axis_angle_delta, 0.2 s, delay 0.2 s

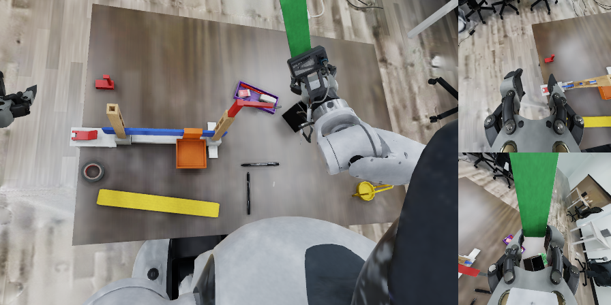R 489 -122 392, 96 12 -25, 24 -81 53, 44. L 434 490 270, 82 -16 -56, -19 -98 0, 47. Camera 141 208 875, 24 -26 -94, -6 -96 26

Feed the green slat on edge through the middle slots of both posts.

right position: -0.4 -5.3 -2.1; rotation: -0.79 -0.39 -0.48 7.6; gripper: 0.0
left position: 0.0 0.0 0.0; rotation: 0.15 0.55 0.82 0.1
